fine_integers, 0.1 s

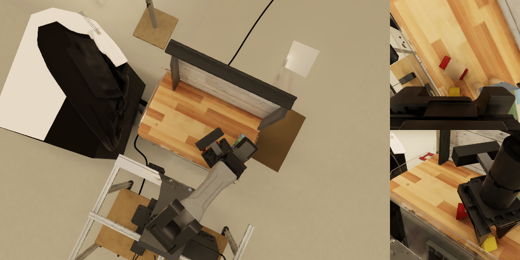R 283 -107 24, 11 22 -97, 87 -49 -1, 44. Camera 243 -15 1251, 9 4 -100, 43 -90 0
28290,-10722,2416,-25795,-15091,-3188,4416

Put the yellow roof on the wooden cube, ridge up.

28662,-10547,2514,-25840,-15102,-3382,4400
